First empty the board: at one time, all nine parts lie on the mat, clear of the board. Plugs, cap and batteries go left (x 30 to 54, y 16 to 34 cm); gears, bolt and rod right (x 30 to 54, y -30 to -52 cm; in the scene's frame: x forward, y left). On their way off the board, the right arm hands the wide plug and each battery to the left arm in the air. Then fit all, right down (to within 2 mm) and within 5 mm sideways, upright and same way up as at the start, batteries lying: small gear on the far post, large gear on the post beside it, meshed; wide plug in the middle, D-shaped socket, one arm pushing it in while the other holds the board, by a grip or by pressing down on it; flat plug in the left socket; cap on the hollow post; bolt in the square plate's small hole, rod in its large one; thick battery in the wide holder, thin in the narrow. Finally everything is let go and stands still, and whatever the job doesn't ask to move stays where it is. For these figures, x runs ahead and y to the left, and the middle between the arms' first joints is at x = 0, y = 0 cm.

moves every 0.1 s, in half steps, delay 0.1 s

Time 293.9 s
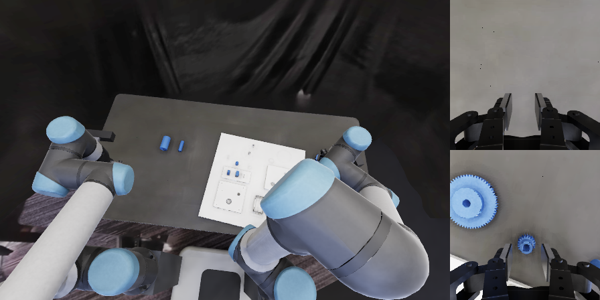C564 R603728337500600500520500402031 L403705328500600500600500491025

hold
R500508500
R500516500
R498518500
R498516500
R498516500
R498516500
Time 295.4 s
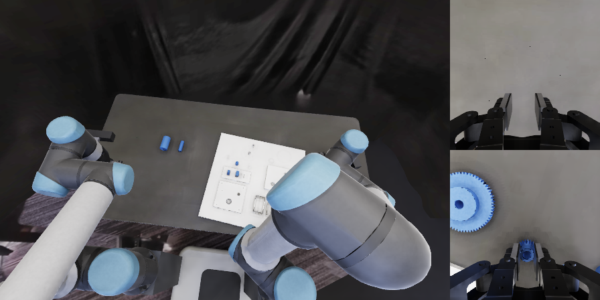C564 R603732337500600500520500402014 L403706328500600500600499491025

R500462500
R502482502
R502498502
hold
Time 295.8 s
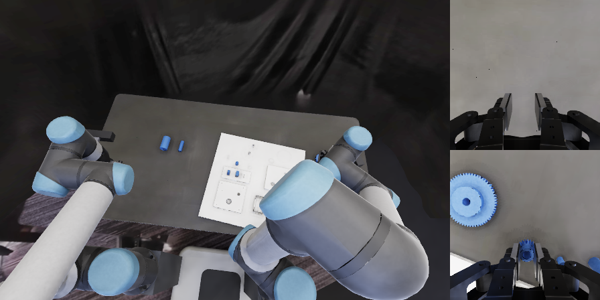C564 R603728337499600500520500402014 L403706328501600500600499491025

R489496512500492498490
R458494539500472498490
R410490574500444500490
R358488602500420500490
R315488610500404500490
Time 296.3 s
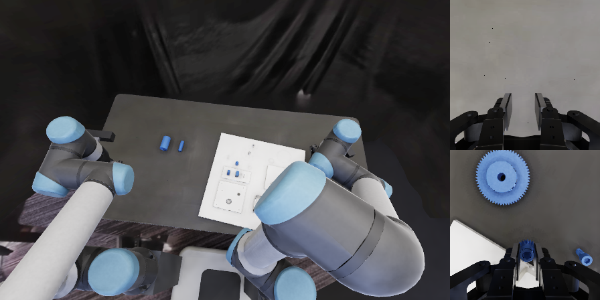C564 R593726345500600500541500409014 L403706328501600500600499491025

R286488605500396500490
R277488587500396500490
R286488562500404500490
R321492538500424500490
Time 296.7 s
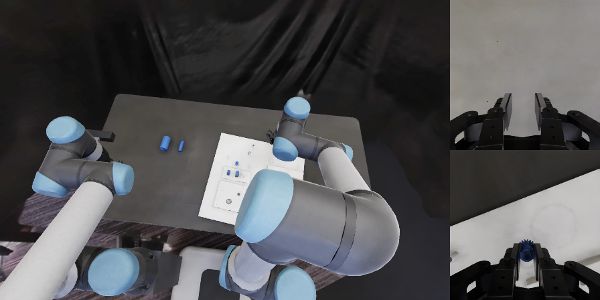C564 R555724362500600500587500450014 L403706328501600500600499491025

R380494519500450500490
R446498508500478500490
R485500501500494500490
hold
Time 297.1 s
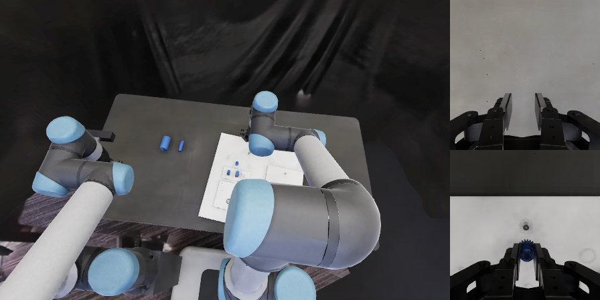C564 R536723366500600500597500477014 L403706328501600500600499491025

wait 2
R502504513
R506512532
R509514538
R505510525
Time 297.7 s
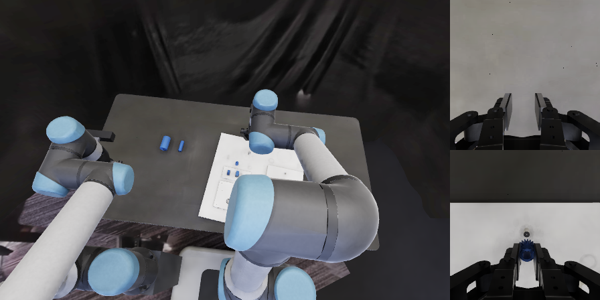C564 R536724369500600500597500477014 L403706328501600500600499491025

R502502509
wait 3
R502502502
R502504500
R502504500
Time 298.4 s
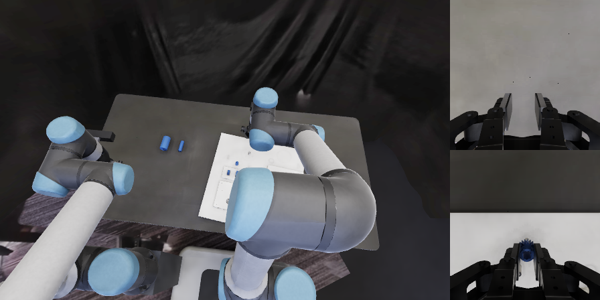C564 R537725371500600500597500477014 L403706328501600500600499491025

R500504500
R500504500
R500506500
hold
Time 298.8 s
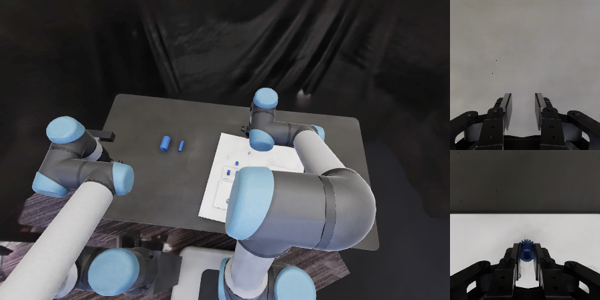C564 R537726371500600500597500477014 L403706328501600500600499491025

hold
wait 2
R500502498496500501490
R500502498494500501490
R500502498
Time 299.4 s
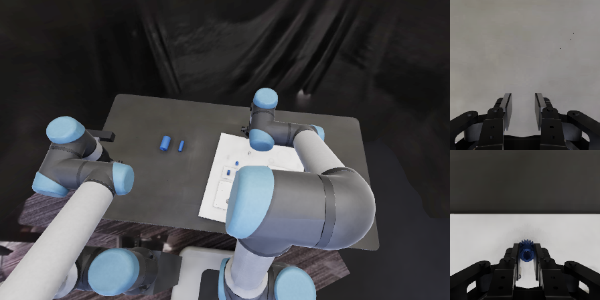C564 R537726371500600499597500477014 L403706328501600500600499491025

hold
R500502500
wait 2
R500502500
R500504500
hold
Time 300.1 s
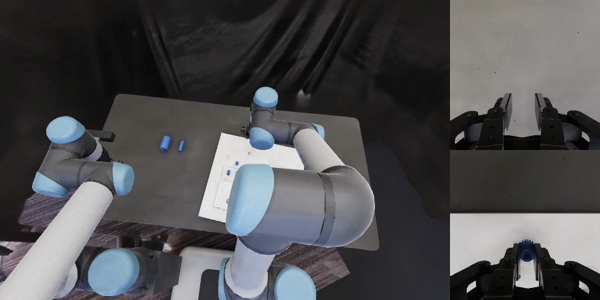C564 R537727371500600498597500477014 L403706328501600500600499491025

hold
R498502498
R498504498
R500506498
R500508500
R500508498
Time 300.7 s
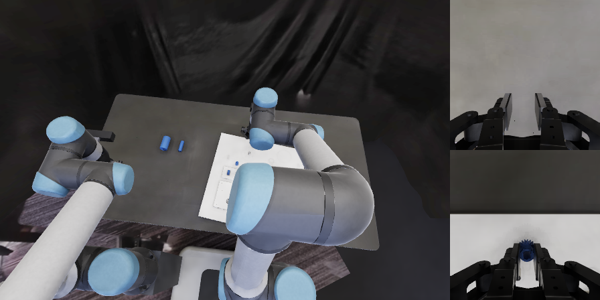C564 R537727371500600498597500477014 L403706328501600500600499491025

R498508498
R498506498
R500506500
R500506498
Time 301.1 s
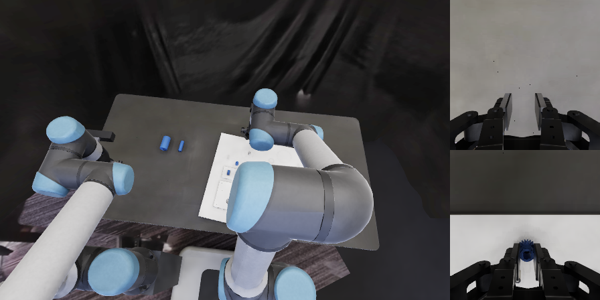C564 R537728371500600498597500477014 L403706328501600500600499491025

R500506498
R500506498
R500506500
R500504498
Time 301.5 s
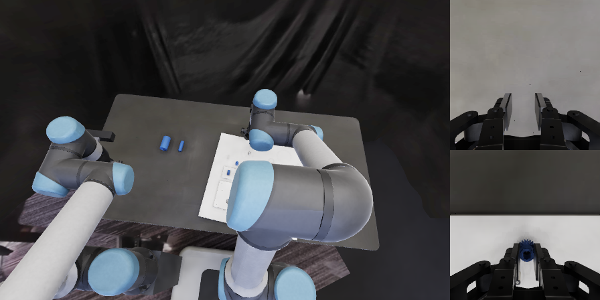C564 R537729371500600498597500477014 L403706328501600500600499491025

R500504498
R500504498
R500504500
R500504500
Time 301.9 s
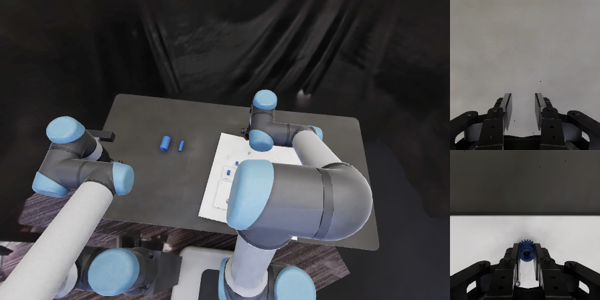C564 R537730371500600498597500477014 L403706328501600500600499491025

R500504500
R500504500
hold
R500504498
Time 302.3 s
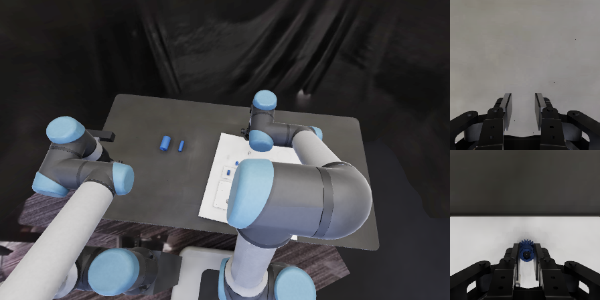C564 R537731371500600498597500477014 L403706328501600500600499491025

hold
hold
hold
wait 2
R500502500500500500514
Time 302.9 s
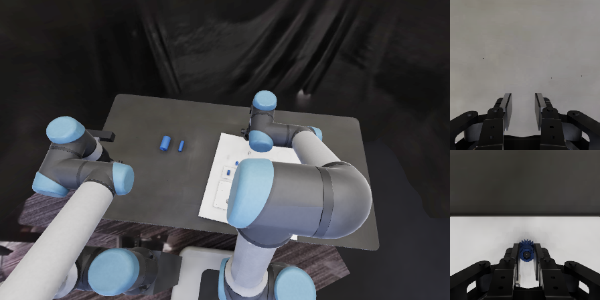C564 R537731371500600498597500477014 L403706328501600500600499491025

R500500500500500500513
R500500500500500500513
R498500498500500500505
R500490500
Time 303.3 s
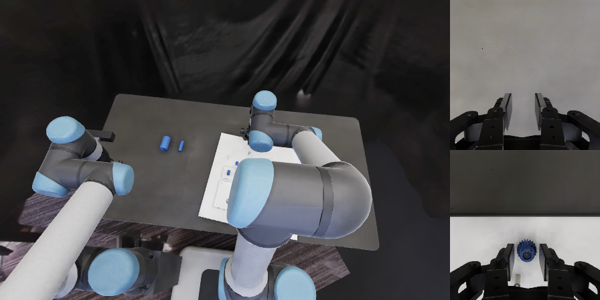C564 R537731371500600498597500477027 L403706328501600500600499491025

R500478500
R500470500500500500521
R500468502500500500521
R499476504502500500520
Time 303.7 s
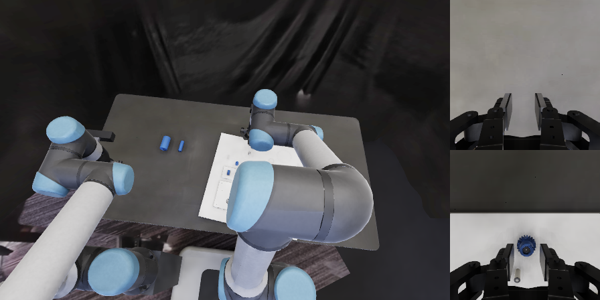C564 R537729370500600497597500477034 L403706328501600500600499491025

R501484506502500500508
R501490504
R501492504
R499492504
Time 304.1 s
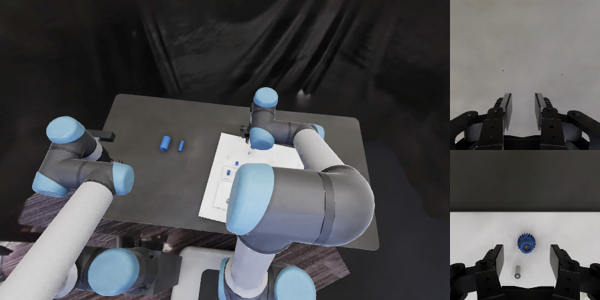C564 R537727370499600497597500477048 L403706328501600500600499491025

R499492504
R499492504
R499492504
R500494502
R500496502
hold
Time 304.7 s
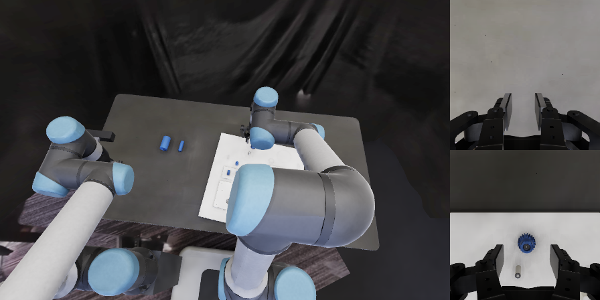C564 R537726371499600497597500477048 L403706328501600500600499491025

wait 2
R522500502
R578502505
R658504503502502500500
R728508490
R766510465502504500500
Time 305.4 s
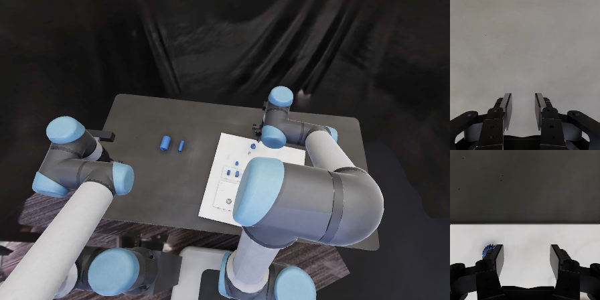C564 R554726372499600498597500477048 L403706328501600500600499491025

R773512440502504498500
R750512421
R701510419502504498500
R628506438
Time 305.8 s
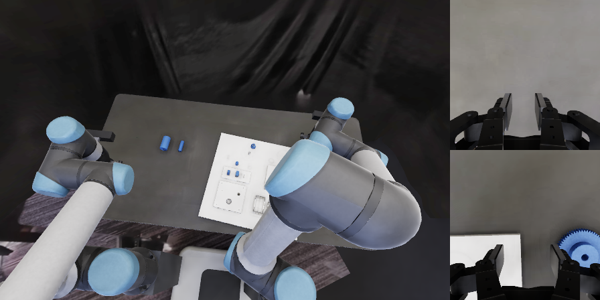C564 R601728362500600500597500474048 L403706328501600500600499491025

R558504466
R514502491
hold
hold
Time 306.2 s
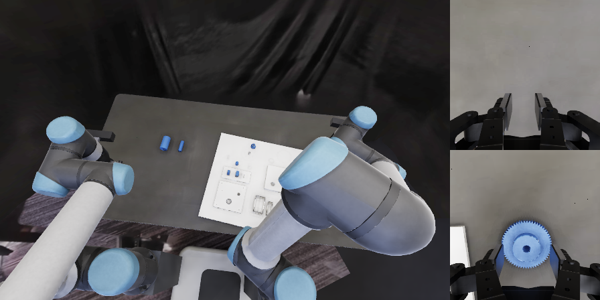C564 R613728356500600500596500473048 L403706328501600500600499491025

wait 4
R498510498
R498516498
R498516498
R500516500
R500518498
